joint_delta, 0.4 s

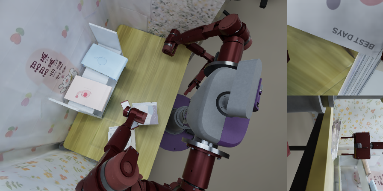R joints -52 87 -90 -107 -86 106 22, 49 -174 15, 32 95 0, 0 0 100, 92. L joints 149 -98 44 108 63 39 45, 347 138 65, 1 0 -100, -70 71 -1, 92. Camera 243 190 1043, 8 -21 -97, -93 -36 0

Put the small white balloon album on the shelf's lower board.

L481503518550524464286500
